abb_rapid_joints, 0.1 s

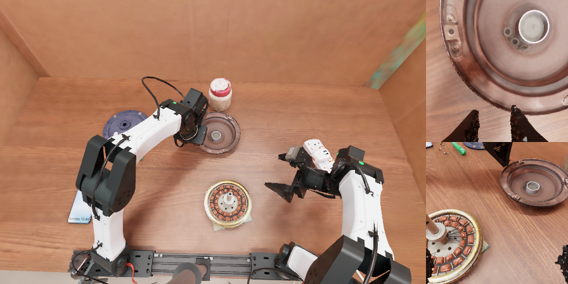R joints -26 75 51 -68 -61 -90, 245 -211 189, 41 76 -50, 88 -48 -1, 96. L joints -27 117 92 -49 2 -13, 402 34 85, 22 -16 -96, -27 -96 10, 23. Camera -14 -22 825, 48 0 -88, 2 -100 1
T_ROB_R: MoveAbsJ [-25.7,74.8,51.1,-68.2,-60.6,-89.9], vmax, fine, tool0;
T_ROB_R: g_MoveTo 96.5;
T_ROB_L: MoveAbsJ [-27.1,116.8,91.6,-49.3,1.6,-13.0], vmax, fine, tool0;
T_ROB_L: g_MoveTo 23.0;

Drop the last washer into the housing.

T_ROB_R: g_MoveTo 97.4;
T_ROB_L: MoveAbsJ [-17.7,107.7,77.8,-49.2,4.9,-5.7], vmax, fine, tool0;
T_ROB_L: g_MoveTo 23.4;
